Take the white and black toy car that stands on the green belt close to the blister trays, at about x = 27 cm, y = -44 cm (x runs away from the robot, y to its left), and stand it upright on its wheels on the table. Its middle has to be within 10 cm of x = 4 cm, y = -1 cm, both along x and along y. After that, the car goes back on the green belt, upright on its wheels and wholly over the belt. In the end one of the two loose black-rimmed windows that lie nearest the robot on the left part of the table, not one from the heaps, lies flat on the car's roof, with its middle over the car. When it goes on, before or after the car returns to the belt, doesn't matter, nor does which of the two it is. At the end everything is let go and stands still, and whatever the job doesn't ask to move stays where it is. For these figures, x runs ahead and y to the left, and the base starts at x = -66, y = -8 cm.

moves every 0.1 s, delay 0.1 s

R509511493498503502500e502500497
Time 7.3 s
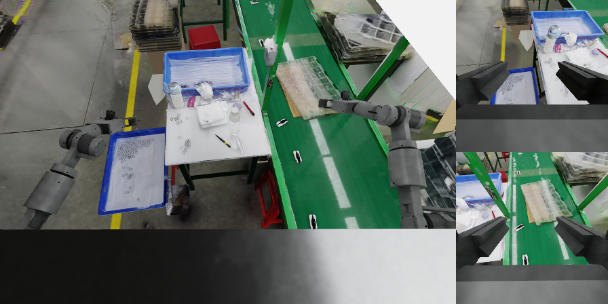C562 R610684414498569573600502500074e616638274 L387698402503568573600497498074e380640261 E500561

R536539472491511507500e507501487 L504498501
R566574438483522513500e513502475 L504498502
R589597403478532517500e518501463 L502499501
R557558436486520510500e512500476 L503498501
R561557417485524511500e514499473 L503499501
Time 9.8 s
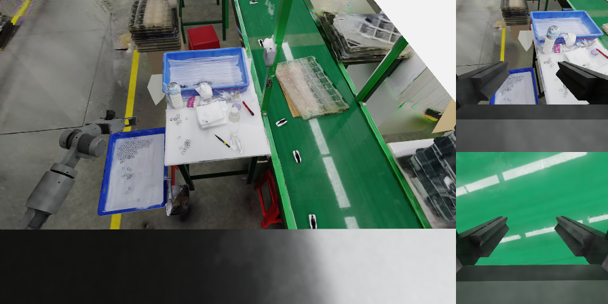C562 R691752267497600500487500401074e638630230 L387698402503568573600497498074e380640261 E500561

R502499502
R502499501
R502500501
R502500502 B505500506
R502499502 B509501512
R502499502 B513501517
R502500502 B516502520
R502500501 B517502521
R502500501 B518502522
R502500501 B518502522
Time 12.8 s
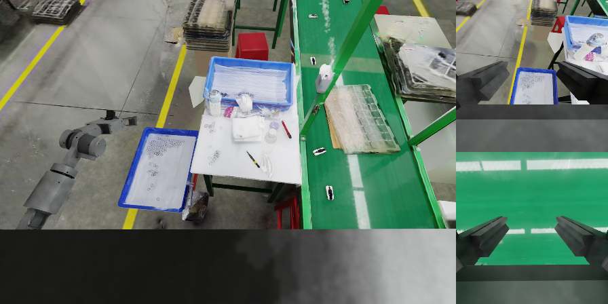C562 R687751262497600500487500401074e633628224 L382696397503568573600497498074e375638256 E500561

B518502522
B518502522
B518502522
B518502522
B518502522
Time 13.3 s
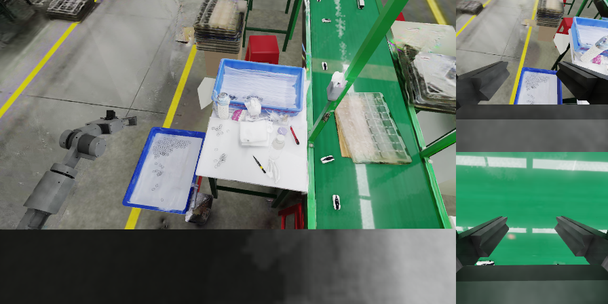C562 R690752266497600500487500401074e636629228 L386697401503568573600497498074e379639260 E500561

B518503522
B518503522
B518503522
B518502522
B518502522
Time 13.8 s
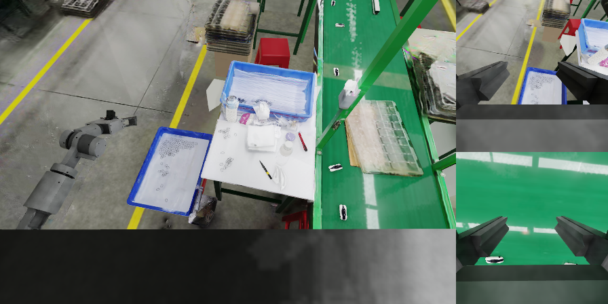C563 R693752259497600500487500401074e640629221 L388698392503568573600497499074e382640251 E500561

B518502522
B518502522
B518502522
B518502522
B518502522
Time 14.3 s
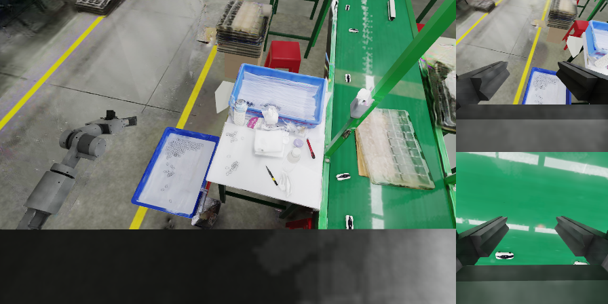C562 R692751266497600500487500401074e639628227 L386696398503568573600497499074e381638257 E500561

B518502522
B518502522
B518502522
B518502522
B518502522
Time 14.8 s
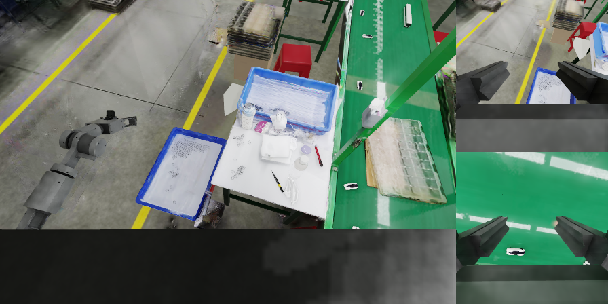C562 R691751266497600500487500401074e638628227 L385696398503568573600497499074e380638257 E500561

B518502522
B518502522
B518502522
B518502522
B518502522
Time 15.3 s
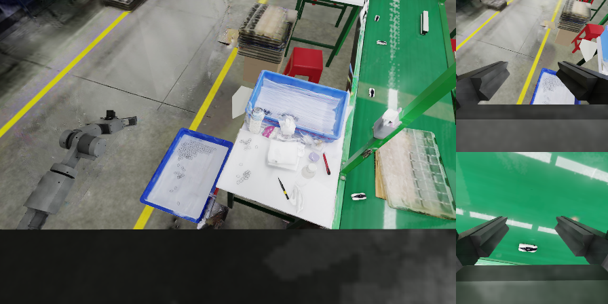C561 R690749268497600500487500401074e637626230 L385694401503568573600497499074e379636260 E500561

B518502522
B518502523
B518502522
B518502522
B518502522
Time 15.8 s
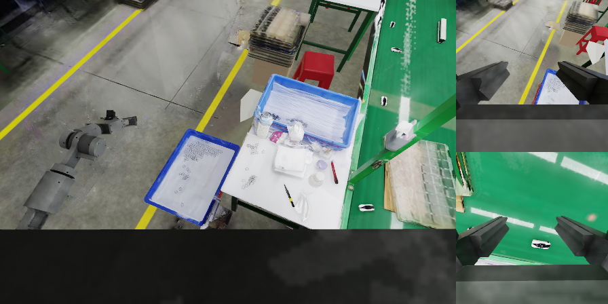C561 R694749268497600500487500401074e640626230 L389695403503568573600497498074e382636261 E500561

B518502522
B518502522
B518502522
B518502522
B518502522
